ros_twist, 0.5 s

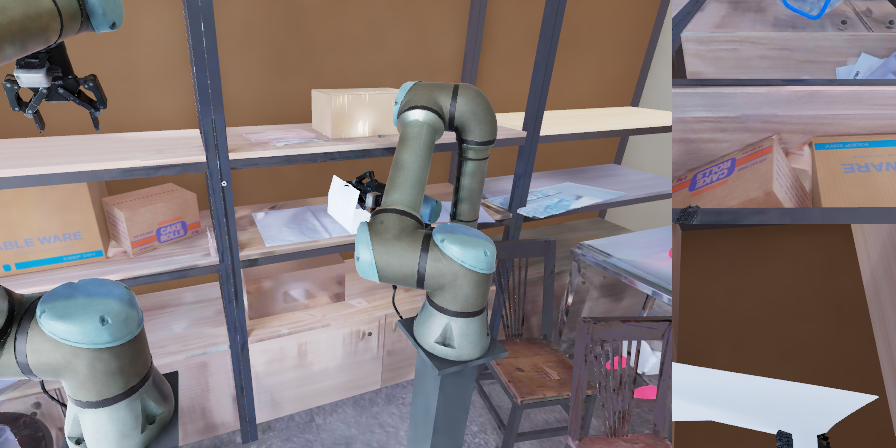R 628 -328 142, 89 46 4, 1 -10 100, 9. L 375 367 408, 44 1 -90, 0 100 1, 87. Camera -538 142 545, 86 -31 -40, -34 -94 1

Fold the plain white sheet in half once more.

right_twist: {linear: {x: 0.004, y: -0.046, z: -0.014}, angular: {x: 0.25, y: 0.02, z: 0.00}}
right_gripper: {position: 0.000}
left_twist: {linear: {x: 0.000, y: 0.000, z: 0.000}, angular: {x: 0.00, y: 0.00, z: 0.00}}
left_gripper: {position: 0.087}
